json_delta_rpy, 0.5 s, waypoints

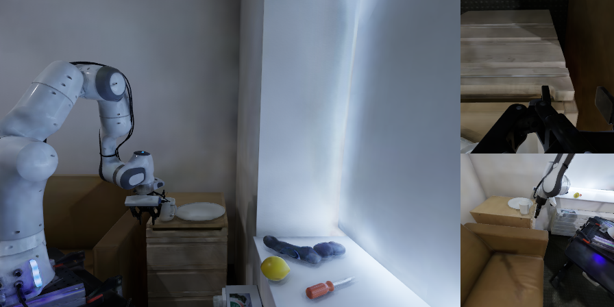R 530 204 68, 15 16 -98, -65 76 2, 54. Camera -204 -845 563, 78 61 -14, 61 -79 1

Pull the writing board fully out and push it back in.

{"arm": {"position": {"x": 26.3, "y": 19.9, "z": -41.3}, "rotation": {"roll": 0.0, "pitch": -1.5, "yaw": 1.1}}}
